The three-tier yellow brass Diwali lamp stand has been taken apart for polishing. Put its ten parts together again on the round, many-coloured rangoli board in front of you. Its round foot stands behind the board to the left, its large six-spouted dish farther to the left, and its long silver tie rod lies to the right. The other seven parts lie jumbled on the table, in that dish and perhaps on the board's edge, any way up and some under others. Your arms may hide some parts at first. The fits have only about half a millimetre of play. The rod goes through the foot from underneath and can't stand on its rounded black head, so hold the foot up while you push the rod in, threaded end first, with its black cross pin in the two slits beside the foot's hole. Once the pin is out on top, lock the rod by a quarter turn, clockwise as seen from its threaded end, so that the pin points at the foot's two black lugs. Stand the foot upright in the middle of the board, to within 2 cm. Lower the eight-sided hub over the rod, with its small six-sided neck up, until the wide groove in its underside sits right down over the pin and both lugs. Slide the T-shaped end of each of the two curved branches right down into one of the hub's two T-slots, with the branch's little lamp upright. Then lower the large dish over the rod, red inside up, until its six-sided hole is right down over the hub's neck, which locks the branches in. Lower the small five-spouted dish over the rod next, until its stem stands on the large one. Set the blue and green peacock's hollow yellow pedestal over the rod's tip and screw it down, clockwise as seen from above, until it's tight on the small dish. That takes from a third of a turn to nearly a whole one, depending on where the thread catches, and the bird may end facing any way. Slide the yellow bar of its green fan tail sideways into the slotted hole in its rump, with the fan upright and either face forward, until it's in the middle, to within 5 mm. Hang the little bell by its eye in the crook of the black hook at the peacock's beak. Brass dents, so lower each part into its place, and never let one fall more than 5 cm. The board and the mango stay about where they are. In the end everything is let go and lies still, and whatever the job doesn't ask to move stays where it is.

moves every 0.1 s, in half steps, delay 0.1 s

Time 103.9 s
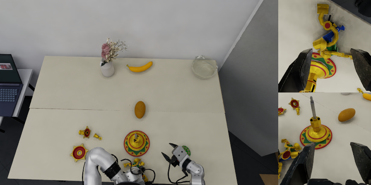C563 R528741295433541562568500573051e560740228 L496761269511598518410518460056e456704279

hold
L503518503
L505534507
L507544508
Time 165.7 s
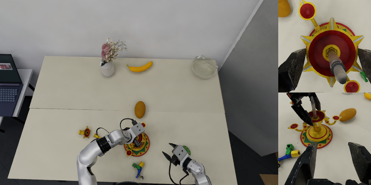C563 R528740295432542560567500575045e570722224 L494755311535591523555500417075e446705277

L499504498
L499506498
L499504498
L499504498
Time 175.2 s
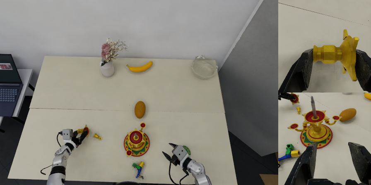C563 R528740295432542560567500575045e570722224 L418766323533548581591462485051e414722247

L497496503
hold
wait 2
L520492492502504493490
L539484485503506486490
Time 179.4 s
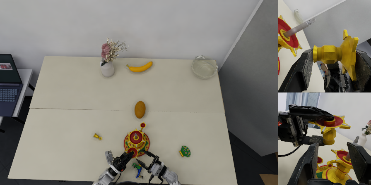C563 R496741286416483551554470578041e549748220 L489738291569478569515411456051e430748224

R488496492
R489496494
R492496497
R495496498
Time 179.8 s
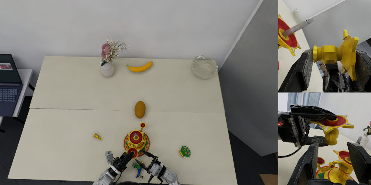C563 R495741286415483550553470579041e549748220 L490738291569477568514411456051e430748223

R497496499
R499498498
hold
hold
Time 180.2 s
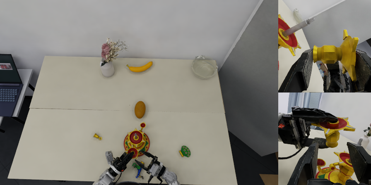C563 R495740285415482549553470580041e549748220 L490738291569477568514411456051e430748223

hold
R488498509
R478496515
R479498517
R482500514
R484498513498502501500
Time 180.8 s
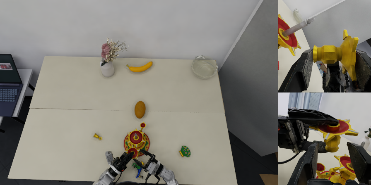C563 R492739287415481549552470580041e547749222 L490738291569477568514411456051e430748223

R484498513
R485500510
R485498510
R490500508
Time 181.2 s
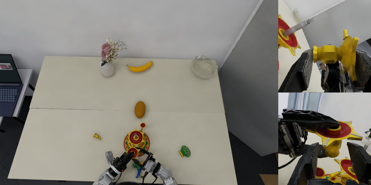C563 R489739289415481549553470579041e546750225 L490738291569477568514411456051e430748223

R490500508
R488500509
R490500508
R495502504
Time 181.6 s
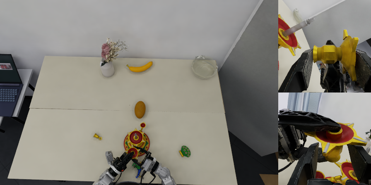C563 R487738290415481549553470579041e545751226 L490738291569477568514411456051e430748223

R499504503
hold
hold
R501502502498500501460
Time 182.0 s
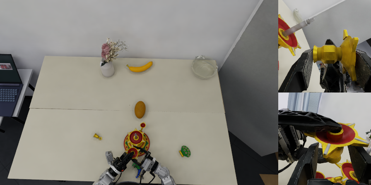C563 R486738290415481549553470579041e545751226 L490738291569477568514411456051e430748223

R501502502498500501460
R501502502500500500474
R500502500500500500474
R500502500500500500474
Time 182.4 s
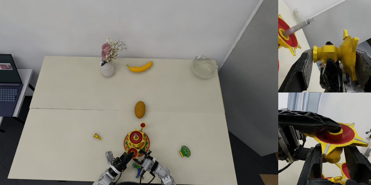C563 R486738291415481550553470579027e545751226 L490738291569478569514411457051e430748223

hold
hold
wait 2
L500500500502500499514
L500500500500500500511
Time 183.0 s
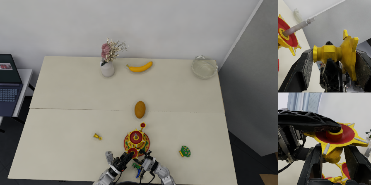C563 R486738291415481550553470579027e545751226 L490738291569478569514411457052e430748223

L500500500500500500509
hold
R500496500
R500496500
L490504491
L480508482
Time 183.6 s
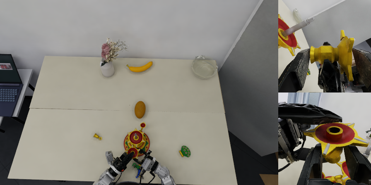C563 R486739291415482550553471580027e545751226 L490738291569477568514411457061e429748223

L465510466
L454508460504500500500
L455504473510502513500
L460496492514504525500
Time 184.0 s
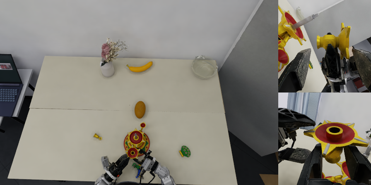C563 R486739291415482550553471580027e545751227 L484741285570480568516411457061e425743217

R502486510493502498490 L465494510518506534500
R504474522486506497490 L467496513517506538500
R510460541474514495490 L468496517518506540500
R512456551465518494490 L467496520518506540500
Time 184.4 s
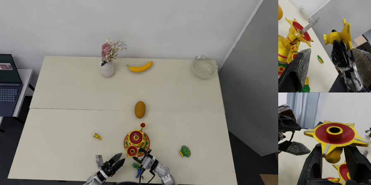C563 R486736293416485552554473580027e545751230 L478741285576489564532421448061e418736219

R515466559459520495490 L468494521519508542500
R515480561454520492490 L466496522519506542500
R517498560454520492490 L464496523519506542500
R516510556456520492490 L464496523521506541500
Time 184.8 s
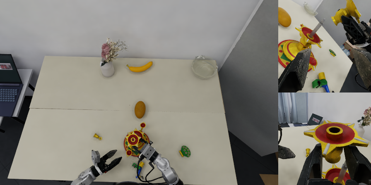C563 R488728304422499563562487577027e545748241 L473741288581503559547436439061e413728223

R516520545463516493490 L464496523521506543500
R515524539470514495490 L462496524521506543500
R512520525481510497490 L461496526520506546500
R508510514491506499490 L461496526520504544500
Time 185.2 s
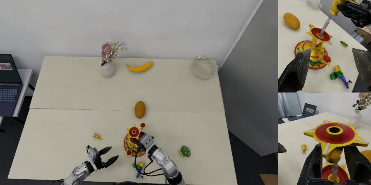C563 R489729311428514568568499573027e542746251 L468741291581518555557457430061e411720226

R507504506 L460496524520504544500e496470510
R504502505 L462494524520504539500
R504502505 L469494521516502530500
R504502505 L473494519512502525500
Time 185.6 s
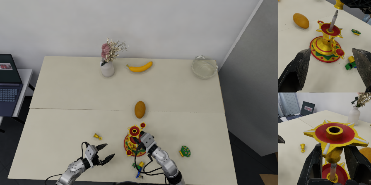C563 R490730312429516568569500572027e542746251 L463741293578531554562478424061e410715227

R503502503 L475494518511500523500
L473494519511500523500
L477494518512500519500
L477494518512500519500
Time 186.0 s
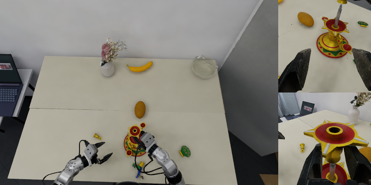C563 R490730312429516569570500572027e542746251 L460741295575538554562490422061e409712228

L476492516511500522500
L480490514508500516500
L485490512507498508500
L490490513505498502500
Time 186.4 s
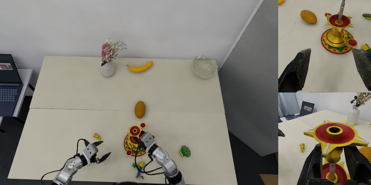C563 R490730312429516569570500572027e542746251 L458741295572543555561498421061e409710229

L490490513
L490490513
L491492510
L493492509
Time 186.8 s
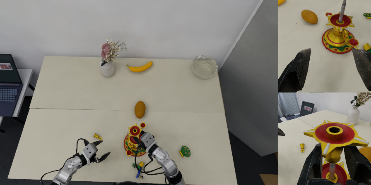C563 R490730312429516569570500572027e542746251 L457741296571543555562499421061e409710229

L496492506
L497496503
hold
hold
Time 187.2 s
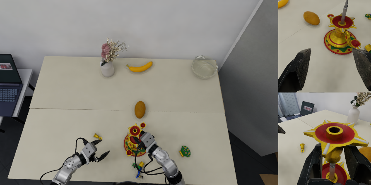C563 R490730312429516569570500572027e542746251 L457740297571543556562500422061e409710229

hold
R501510502
R503522501
R503532501
R500536500
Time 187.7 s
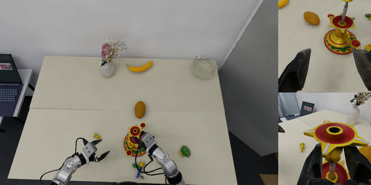C563 R491733312429516569570502572027e542746250 L456740297571543556562500421061e409710229

R500534500
R500534500
R500534500
R498534501
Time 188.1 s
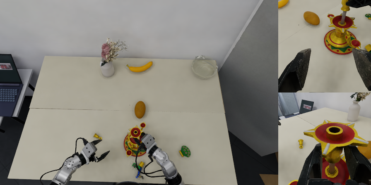C563 R491739312429516569570502572027e543748246 L456740297571543556562500421061e409710229

R500534500
R500534500
R499530498
R499526498
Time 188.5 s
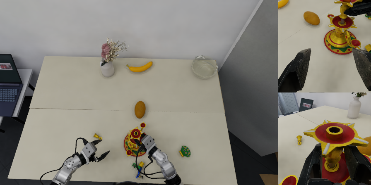C563 R491744312429516569570502571027e543749243 L456740297571543556562500421061e409710229

R497522499
R497520499
R499520498
R499514498
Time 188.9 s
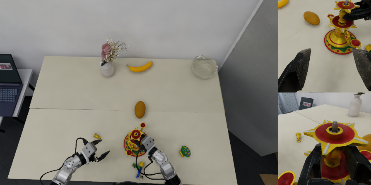C563 R491748312429516569570501572027e543750242 L456740297571543556562500421061e409710229

R499514498
R499516498
R499514498
R499514498
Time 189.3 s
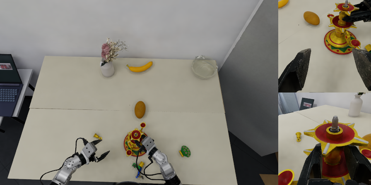C563 R491749312428515568569501572027e543750241 L456740297571543556562500421061e409710229

R501512497
R499506496
R499506496
R499506498
R499506496
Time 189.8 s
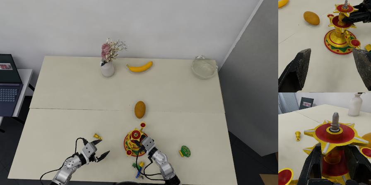C563 R491750312429515569570501572027e543750241 L456740297571543556562500421061e409710229

R499506498
R501506497
R499504498
R499504498
R499504498
R499504498
R499504498
R502504499
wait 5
R500502500499502498515
R500502500499502498515
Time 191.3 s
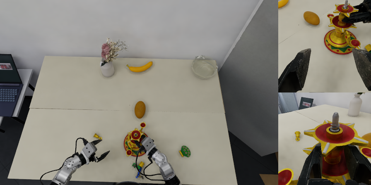C563 R491750312429515569570500572028e543750240 L456740297571543556562500421061e409710229

R500500500500502500512
R498492501
R498494501
R498494501
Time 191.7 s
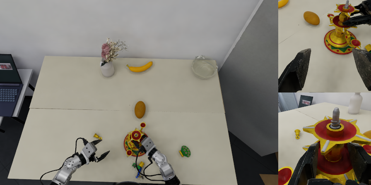C563 R491751312430517569570501571040e543750240 L456740297571543556562500421061e409710229

R498494501
R509492490
R519490482
R534486467502498499500
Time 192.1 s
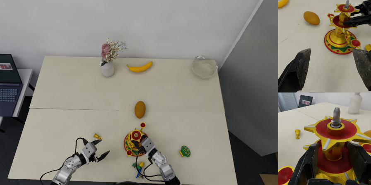C563 R492751311430517569570500571040e543750239 L456740297571543556562500421061e409710229

R545482456
R533482453503488492500
R516478455507480484500
R505482457508472477505
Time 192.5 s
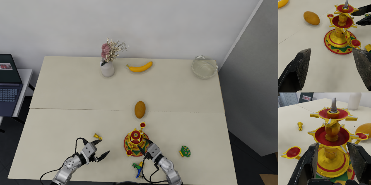C563 R499751303429522567568497573040e550748232 L456740297571543556562500421061e409710229

R500490457507470474505
R498492458506470472506
R498494458505470470500
R498496458505468470505
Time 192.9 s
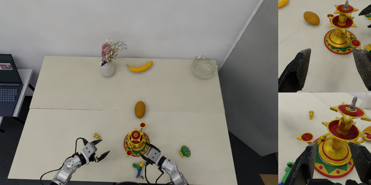C563 R499751295423533555553485584047e557743232 L456740297571543556562500421061e409710229

R498498458505468468500
R501498459505468468500
R501498459506470467500
R501500459505470470505
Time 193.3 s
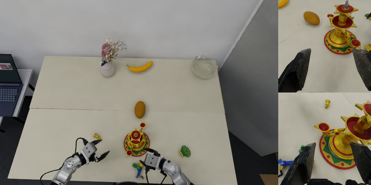C563 R499752287422548539531475592051e562736235 L456740297571543556562500421061e409710229

R501500459505470470505
R502502461505470468506
R502504462506470467500
R501506470504470466500
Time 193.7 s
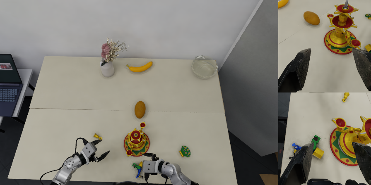C563 R499752280426562526508469595057e565730239 L456740297571543556562500421061e409710229

R501510476504470466500
R500514483504472466500
R499518487502472467500
R499520496502472467500
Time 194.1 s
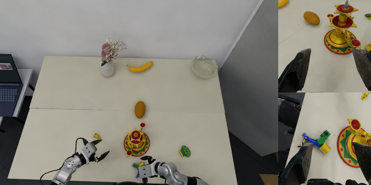C563 R499754275436576515483467593058e565725247 L456740297571543556562500421061e409710229

R496522501502472467500
R498524505501474465500
R497524508503474464500
R497524510503474464500
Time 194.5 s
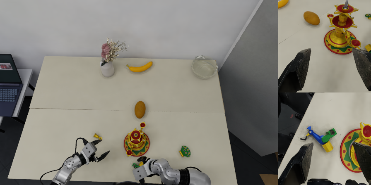C563 R497757274450587505459471586058e560721257 L456740297571543556562500421061e409710229

R497524510503474464500
R497522510504474466500
R498522512504476466500
R497520514504476466500
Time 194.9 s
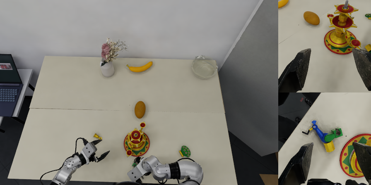C563 R496761273469595499438481576058e552717267 L456740297571543556562500421061e409710229

R497516514505476470500
R499510513506484478500
R497508514505484481500
R493506516506482478500e457470521
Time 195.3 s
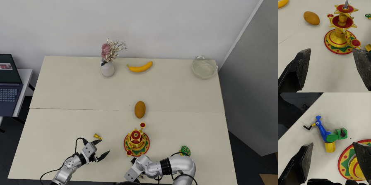C563 R496764273486599497425491566058e544714272 L456740297571543556562500421061e409710229

R493504516506486483500e464470518
R498504512502490484500
R497506508501490487500
R494498511503492492500
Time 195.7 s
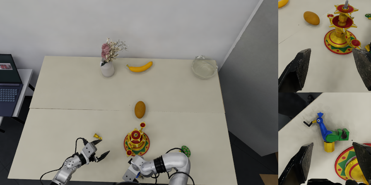C563 R495766274497600498419499558058e539711275 L456740297571543556562500421061e409710229

R496496510
R496492512
R494492513
R494492513
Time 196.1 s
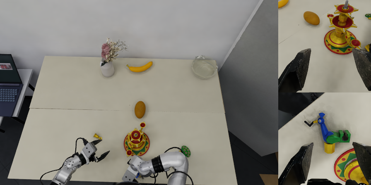C563 R495767274500600497417502556058e537710275 L456740297571543556562500421061e409710229

R494490513
R496492510
R494494507
R498496505
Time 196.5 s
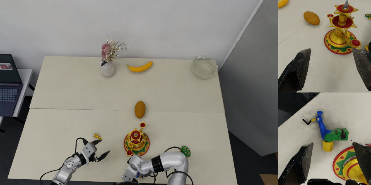C563 R495766275500600499417501556058e537710275 L456740297571543556562500421061e409710229

hold
hold
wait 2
R500518500
R499536503
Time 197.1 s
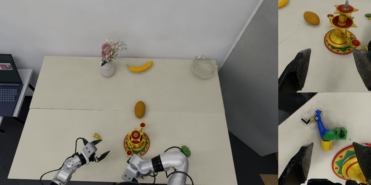C563 R495766275500600499417500556058e537710275 L456740297571543556562500421061e409710229

R501548502
R501550502499502498500
R502540499
R502532499
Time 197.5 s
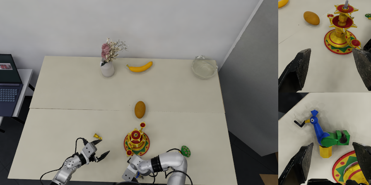C563 R495773276500600499418500557058e536714275 L456740297571543556562500421061e409710229

R501526497
R500524496
R500516496
R500510496
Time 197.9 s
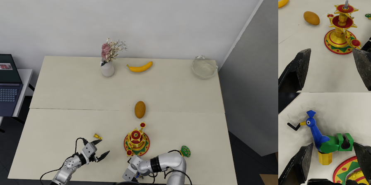C563 R495776277500600500418500558058e536716275 L456740297571543556562500421061e409710229

R500506494
R500506494
R500506494498498501460
R500506494498498501460
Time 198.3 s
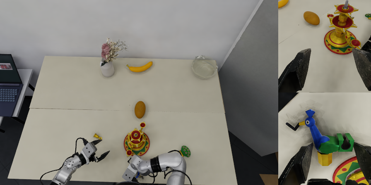C563 R495777277500600500418500558055e536716275 L456740297571543556562500421061e409710229

R500504494500498500460
R500504496499498498460
R500504496499500498460
R500496496
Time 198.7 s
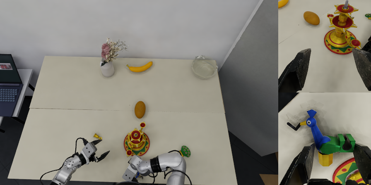C563 R495777277500600500418500557052e536716275 L456740297571543556562500421061e409710229

R500488496
R500478496
R500466496
R499458498
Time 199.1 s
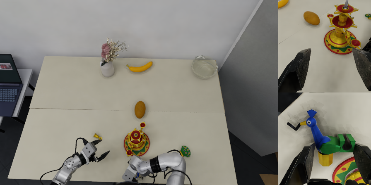C563 R495775276501600500418500557052e535715275 L456740297571543556562500421061e409710229

R499454498
R499468498
R499484498
R499494498
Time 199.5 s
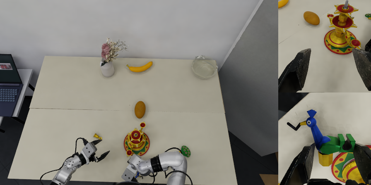C563 R494770276501600500418500557052e536712276 L456740297571543556562500421061e409710229

R500494500
R500494500
R500494500
R500496500
hold
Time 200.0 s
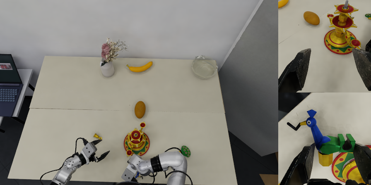C563 R494769276500600500418501557052e536712275 L456740297571543556562500421061e409710229

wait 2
R512486497498504507490
R524474495495508515490
R535458490493512524490
R537448485489514532490
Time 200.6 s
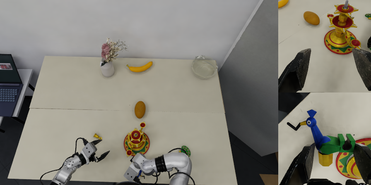C563 R498766277496600499421498562052e542710273 L456740297571543556562500421061e409710229

R534444489489516537490
R525444492489516539490
R510450503490516540490
R502452510488518541490
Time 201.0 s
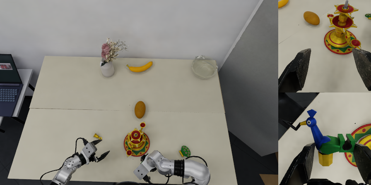C563 R506757276476597495432487572052e558707263 L456740297571543556562500421061e409710229

R494458517489520543490
R494462528488522541490
R490464530488522541490
R492464533488524541490
